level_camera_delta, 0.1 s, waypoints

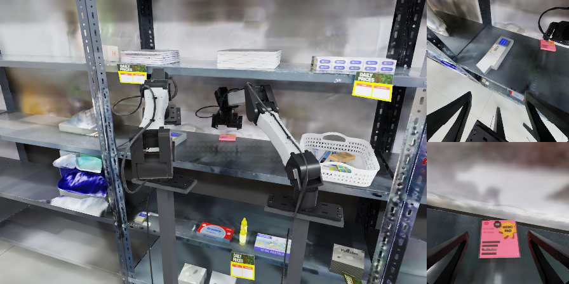R 73 414 1323, 8 70 71, 99 1 -12, 98. L -187 297 992, -11 65 75, 99 0 14, 86. Camera 473, 0 35 94, 100 -1 0

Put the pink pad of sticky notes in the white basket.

R504509501499501498500 L499500500500500500501
